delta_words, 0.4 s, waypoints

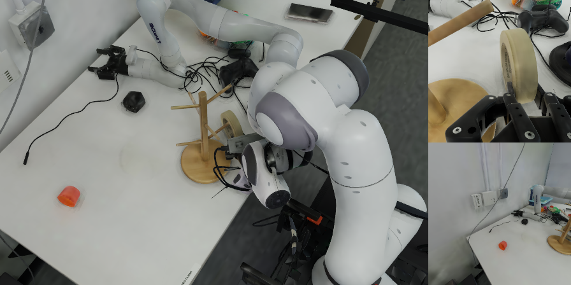R 80 1207 780, -25 47 85, 96 1 28, 31. Camera 1261, 0 84 54, 100 0 0

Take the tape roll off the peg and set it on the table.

R right 1 down 1 open 28
